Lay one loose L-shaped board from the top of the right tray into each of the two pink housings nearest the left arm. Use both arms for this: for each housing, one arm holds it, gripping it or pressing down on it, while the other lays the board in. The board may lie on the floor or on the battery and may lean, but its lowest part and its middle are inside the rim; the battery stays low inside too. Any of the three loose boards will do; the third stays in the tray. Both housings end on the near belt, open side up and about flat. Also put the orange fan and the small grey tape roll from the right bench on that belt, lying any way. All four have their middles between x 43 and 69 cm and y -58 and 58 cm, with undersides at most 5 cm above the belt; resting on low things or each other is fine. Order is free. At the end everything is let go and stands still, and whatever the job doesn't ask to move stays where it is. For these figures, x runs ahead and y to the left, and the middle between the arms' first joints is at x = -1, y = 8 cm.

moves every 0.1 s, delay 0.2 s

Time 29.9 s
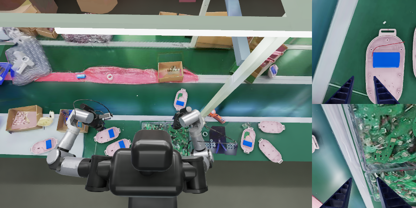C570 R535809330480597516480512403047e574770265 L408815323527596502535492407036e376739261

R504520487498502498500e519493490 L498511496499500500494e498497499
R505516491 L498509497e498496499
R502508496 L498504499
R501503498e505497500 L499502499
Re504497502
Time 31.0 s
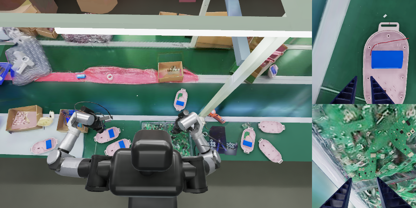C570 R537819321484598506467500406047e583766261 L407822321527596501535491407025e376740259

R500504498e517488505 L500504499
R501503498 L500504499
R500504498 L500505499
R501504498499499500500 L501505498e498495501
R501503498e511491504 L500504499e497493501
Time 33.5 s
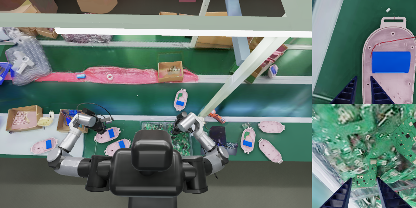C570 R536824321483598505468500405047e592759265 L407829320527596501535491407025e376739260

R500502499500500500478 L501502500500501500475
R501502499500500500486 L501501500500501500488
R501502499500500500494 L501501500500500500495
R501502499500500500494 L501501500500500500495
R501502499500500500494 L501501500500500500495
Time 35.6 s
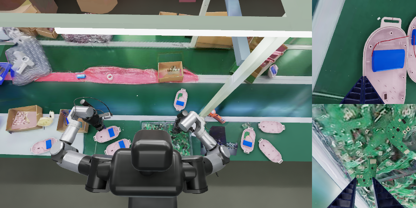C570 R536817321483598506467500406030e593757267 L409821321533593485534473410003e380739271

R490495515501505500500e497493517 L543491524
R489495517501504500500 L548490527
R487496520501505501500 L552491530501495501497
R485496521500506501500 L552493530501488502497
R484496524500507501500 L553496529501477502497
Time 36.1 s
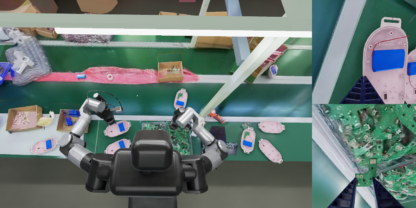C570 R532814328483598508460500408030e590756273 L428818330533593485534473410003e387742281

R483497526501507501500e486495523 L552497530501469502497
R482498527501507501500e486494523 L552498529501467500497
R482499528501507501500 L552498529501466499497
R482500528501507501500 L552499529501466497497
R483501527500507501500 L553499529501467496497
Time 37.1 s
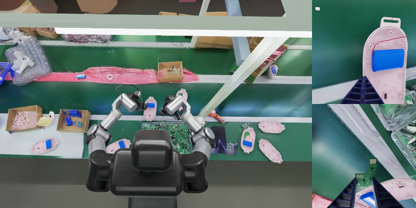C570 R515814354482597515437500422030e572755292 L484816360532592523595468493003e420755296

R492516509500504500500 L525520514
R493516505 L513523508
R494515504 L509522505
R496514503 L504518504
R496513502 L503512503
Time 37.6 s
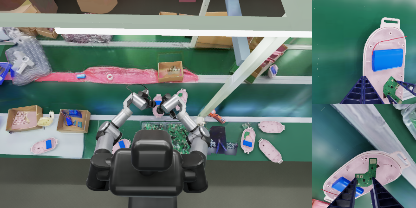C570 R511821360482597516432500427030e566756293 L498825367533591525594466498003e435755300

R496511501 L501505502
R497509500 L500502501e496495505
R498507500 Le495494505
R498507500 L497500502
R498504500500500500516 L497500502
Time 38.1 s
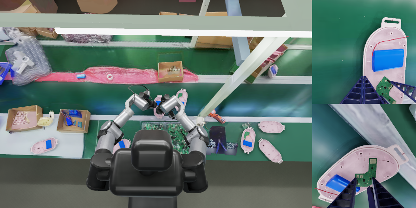C570 R510826361482597516432500427030e564757293 L500829367533591525594466498003e437754301

R499502500500500500516 L497500502
R499501500500500500512
hold
hold
hold
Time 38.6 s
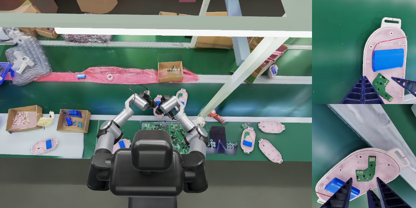C570 R510827361482597516432500427046e563757293 L499829368533591525594466498003e437753301

hold
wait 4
R501492499 L500500500500500501522
R502485498 L500500500500500500522
R505477493 L499493498500500500516
R507472488 L498485496
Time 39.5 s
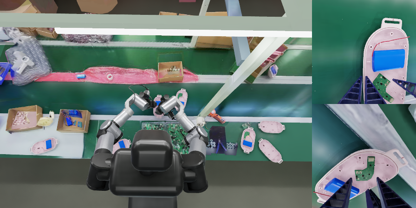C570 R510826360483597516432499427046e564757293 L499829368532591526594467498015e436753301

R511475477 L492478489
R514478468 L486475484
R517487457 L475479473501509502500
R518492452 L470483463501517503500
R520497448 L461492455501522505500
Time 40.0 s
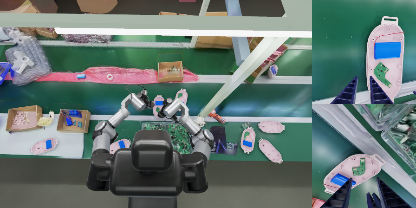C570 R515815349483597516432500427046e574757287 L493820363532591525595468496023e426753300

R519497449 L459497452501524505500
R518498452500490499500 L457500450501525505500
R517498455500481497500 L457500449501525504500
R517498459500475497500 L457500449501525504500
R515499458499471497500 L457500450501525503500
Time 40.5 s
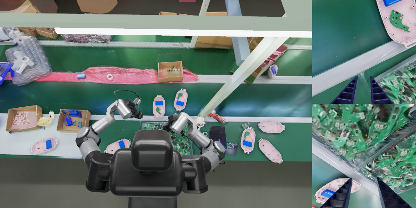C570 R524813323482597514439500421046e588758271 L471817341532594514587477457023e402751290

R516501460499470497500 L458499450500526502500
R515501459499470498500 L456500451500525502500
R515504461499471498500 L460502455501523501500
R514507462499472499500 L463506457500521501500
R513509467499479500500 L468509462500516500500
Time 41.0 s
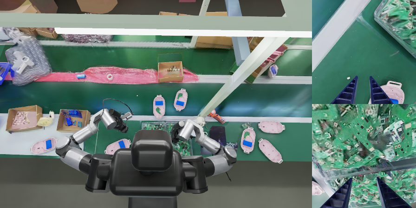C570 R531814302482598503488501401046e600750263 L448817317531595502559482421023e382740274

R512510470499484500500 L472510467500511500500
R509510475499491499500 L477511472499505500500
R508510479 L481511476
R506508483 L486509482e495494482
R505507486 L489508485e497497485
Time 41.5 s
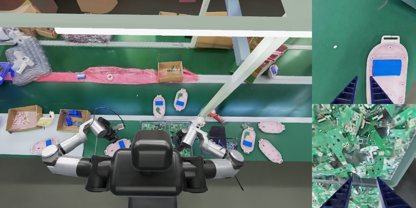C570 R536818288483599497518500402046e606744256 L432821301530595496541483410023e372729261

R502503493 L495504493
R501501497 L498501497
hold
hold
hold
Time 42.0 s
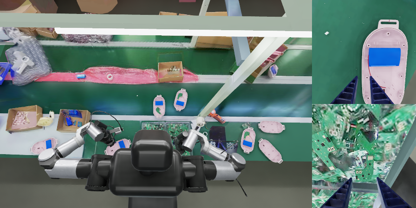C570 R538821283483599497518500402046e607743252 L428824296530595495541482411023e371727256

R501501500 L502502500
R500503500 L502504500
R499504500 L502505500
R499503500 L501504501
R499503500 L501504501
R499504500 L500504501
R499505500 L500505500
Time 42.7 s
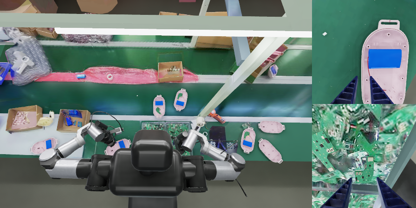C570 R538822283483599497518500402046e607743251 L428825296530595495541482411023e371728256

R499504500 L501504501
R500503500 L501504501
L500504501
R500502500 L500505500
L501504500
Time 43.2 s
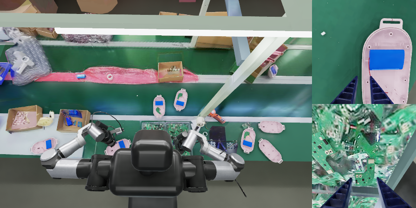C570 R537823284483599497518500402046e607744251 L428827296530595495541482411023e372730256

R499502500 L501502500
R499503500
R499504500
R500504500
R500504500
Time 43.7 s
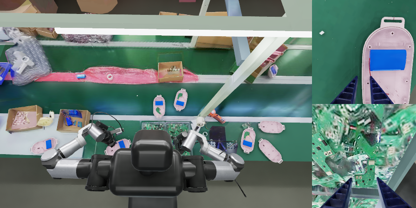C570 R537824284483599497518500402046e607744251 L428828296530595495541482411023e372731256

R500500500 L500500500
hold
R500499500
hold
R500501500 L500503500
R500502500 L500505500
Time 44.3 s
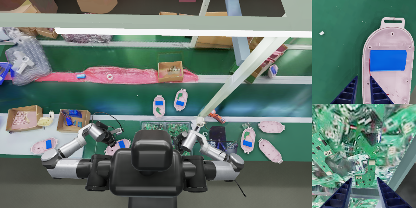C570 R537825284483599497518500402047e606745251 L429828296530595495541482411023e372731256

R500502500500500500478 L500503500500500500476
R501502500500500500478 L500501500500500500476
R501502500500500500486 L500500500500500500489
R501501500500500500494
R501501500500500500494
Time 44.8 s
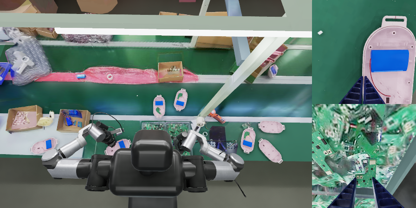C570 R537825284483598497518500402030e606745251 L428830296530595495541482411005e373732256

R501501501500500499494
R502497501500500499505 L500495500495500497496
R502493500 L500490500489500495496
R501482500 L498482504486499494496
R500474501 L500475505484499492497
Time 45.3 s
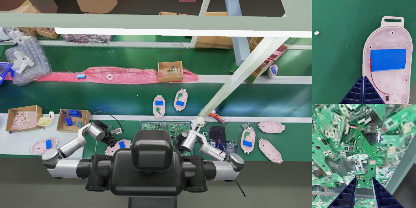C570 R537824283483599497519500402030e606745251 L429829295532594491540478411004e373732257

R500482503 L498484506491499496497
R500494503 L499495505
hold
hold
hold
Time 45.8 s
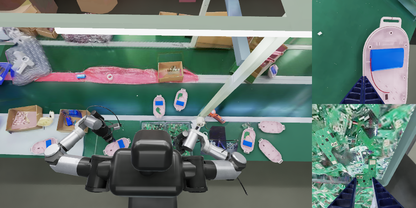C570 R537817283483599497519500402030e608742253 L428821296539588474538459417003e374732264

hold
R495498507500503500500 L505497509501495502497
R489497514500506500500 L509495517501490503497
R482495523501508501500 L517492529502484503497
R479495527501510500500 L520492536502480505497
R474494534501512500500 L525490546504476505497
R470494539501513501500 L528490551504472505497
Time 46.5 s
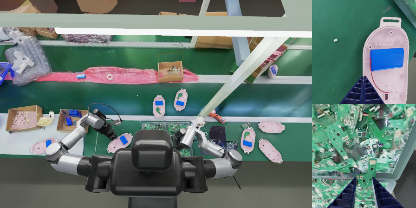C570 R533815290483599499509500400030e603747259 L433820304538591483556462426003e376734267

R466494545501515501500 L531491555504469503497
R465495547501517501500 L533493557505467501497
R464497548501517501500 L531496559505467500497
R465499548500517501500e465502537 L531498559505467498497e531527522
R465500548500517501500e465497536 L530499557504475498497e536525526
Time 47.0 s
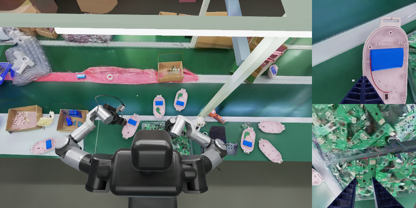C570 R517812312482598505480502402030e587757275 L448816331534594510590471468003e384741277

R465501549501517501500 L530500554503483498498
R464502547501517502500 L526502551502492499498
R465502547500517502500 L523505545
R467502546500516502500 L519513535
R469501545501515503500 L516521525
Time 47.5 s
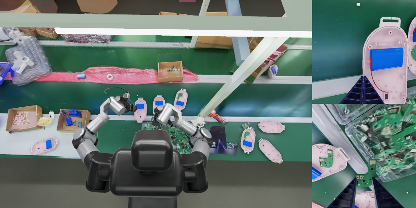C570 R501812335482598511453502412030e570757290 L462817356530592525595470497003e400750290

R473506538500512502500 L511525513
R476512532500510501500 L508522509
R481520522500506501500 L505517504
R486525514e482492507 L503513502
R493526507e489493505 L501506502
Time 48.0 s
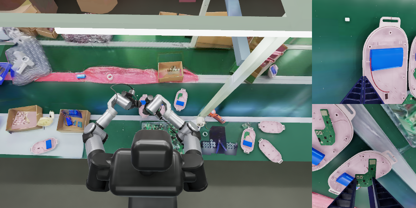C570 R485816358482597516433500426030e550753299 L470827367530592525595470497003e414752297

R496522504
R496517501
R497513500
R499507500500499499517
R499503500500499499517e500496503
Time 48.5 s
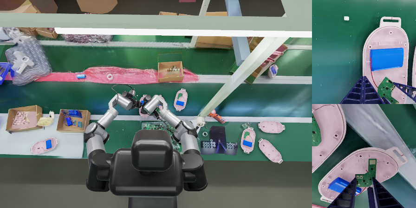C570 R481826361481597516432499427030e544751300 L470829368530592525595470497003e416752298

R499500500500499500511e502496503
hold
hold
hold
hold
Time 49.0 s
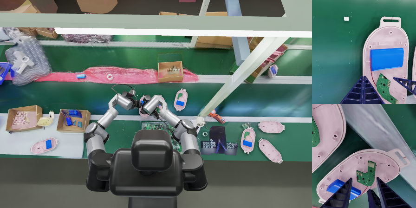C570 R481827361482597516432499427046e544750301 L470829368530592526595470497003e416752298

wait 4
R502490498 L500500500500500500522
R504481496 L500500499500500500522
R512474490 L499493498500500500516
R518471482 L497487497
R530477471 L492479494
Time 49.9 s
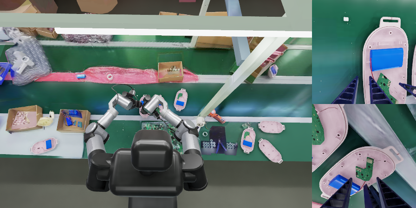C570 R482822359482597516433500426046e548751301 L470829368530592526595470497022e415752297

R537485461501498500500 L488474491
R544494455500496499500 L481472486
R544496453500495500500 L475472482
R547498453499496500500 L472478479
R547499452499495500500 L474483480
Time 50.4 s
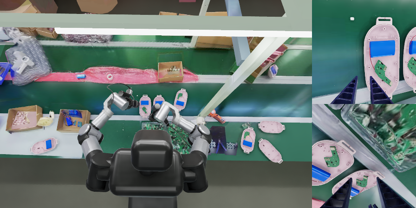C570 R500814341482597516435500424046e570754292 L464817364530592526595470497023e406749295

R546498453500495500500 L477489481
R546498453500495500500 L479490484
R546498453500495499500 L483492487
R547499453500496499500e542476446 L486494490
R548499455499496500500e540465443 L493497494
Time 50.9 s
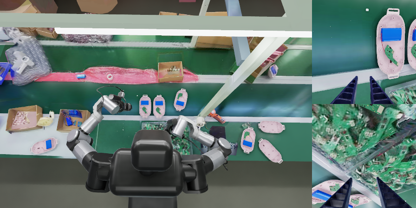C570 R524814317481597513442500418046e596749271 L453809355530592526595470496023e394746287

R551499457499496500500 L496500497e500503496
R557499466500496499500 L498500498e501504498
R560500472499496499500 L499501499
R566500484499496498505
R570501492499496498505e500415509
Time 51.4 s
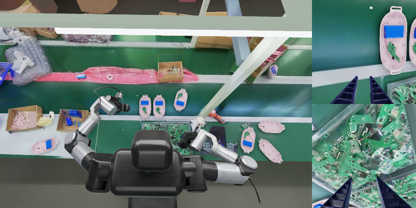C570 R549813295480597511450500413046e614725247 L450808353530592526595469497023e392745285

R570501504500497498500e494440514
R568502512500498497500
R543501511e499494497
R535500520
R536500527
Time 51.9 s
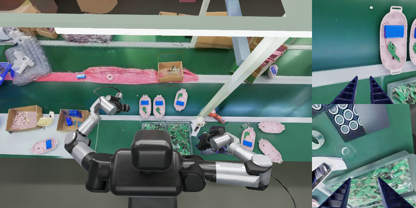C570 R580813294481598509457499410050e616696246 L450808353530592526595470497023e392746285

R533500524
R525503522
R525506527
R523511529
R519515523
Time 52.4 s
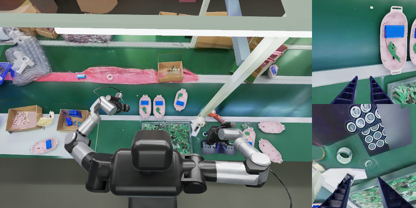C570 R593814302481598508457499410050e616699248 L450808353530592526595470497023e392746285

R512516514
R508515509
R504509504
R502503501
hold
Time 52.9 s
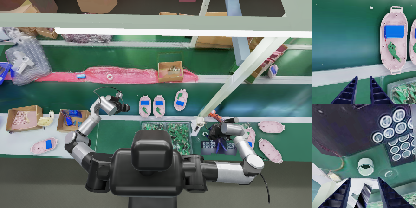C570 R601821312481598509457500410050e616716248 L450808353530592526595470497023e392746285

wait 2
R498506499
R495512498
R495516498
R498516500
R500512500
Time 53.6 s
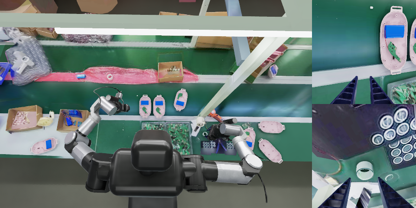C570 R600825311481598509457500410050e616720249 L450808353530592526595470497023e392746285

R500508501
R501504501500500500494
R500502501500500500494
R500500500500500500487
R500500500500500500487
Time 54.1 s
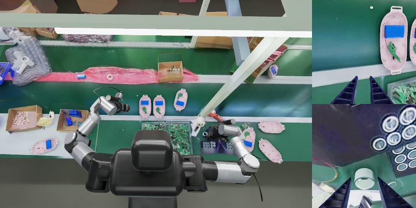C570 R600829311481598509456500410049e615724249 L450808353530592526595470497023e392746285

R500500500500500500487
R500500500500500500487
R500500500500500500487
R500500500500500500494
R500500500500500500494
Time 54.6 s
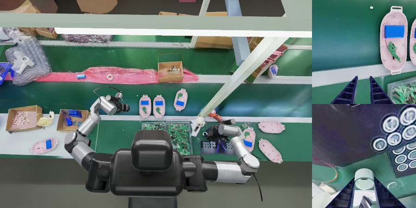C570 R600830311481598509457500410034e615724249 L450808353530592526595470497023e392746285

R500493500500500500494
R500487500500500500504
R501482501
R500482500
R500489500
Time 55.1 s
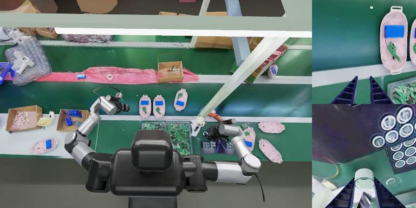C570 R600826311481598509457500410034e616721249 L450808353530592526595470497023e392746285

R500496500
hold
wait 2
R497496491
R493493482
R487490471
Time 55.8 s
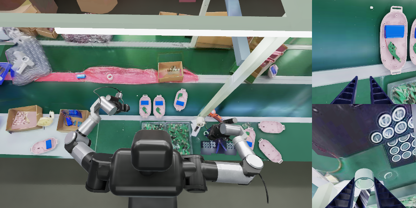C570 R600823311481598509457500410034e616718248 L450808353530592526595470497023e392746285

R483488464
R465489469
R448491478
R435493496
R432496506
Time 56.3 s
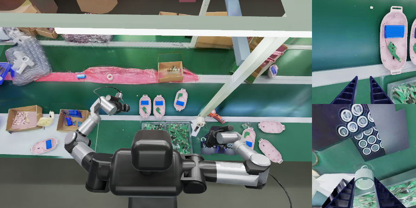C570 R589817298483598509455501411034e616702247 L450808353530592526595470497023e392746285

R429495517501498502500
R430495517501497502500
R433496522501497502500
R435496527
R442496538
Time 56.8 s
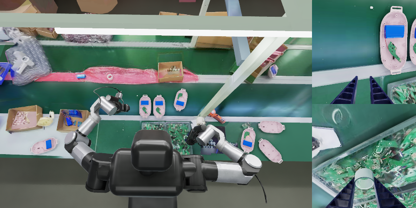C570 R557816303482598508457499410034e614723251 L450808353530592526595470497023e392746285

R449497545501498500500
R466498556
R478499563501498500500
R491500566e465510541
R496500564e465505538
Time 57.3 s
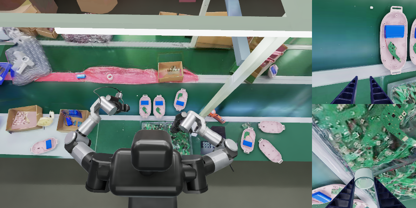C570 R532814325480598508460500408034e599745274 L450808353530592526595470497023e392746285

R500504559499500500500
R501508554
R501519540
R501526530
R503527518
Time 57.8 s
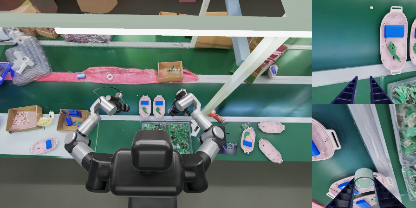C570 R531817355480598508462500408034e583746292 L450808353530592526595470497023e392746285

R503524513
R502519508
R501514505
R500507503500500500514
R500502501500500500513
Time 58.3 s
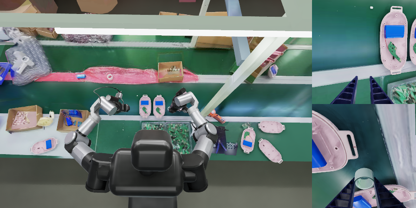C570 R532828363480598508461499408034e575747297 L450808353530592526595470497023e392746285

R499500501501499500509
hold
hold
hold
hold
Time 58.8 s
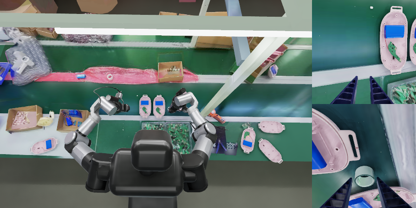C570 R532829363480598508462500408046e575748297 L450808353530592526595470497023e392746285

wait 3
R501490499
R502480497
R501472488
R500468479
R497476461
R494485447
R493493436
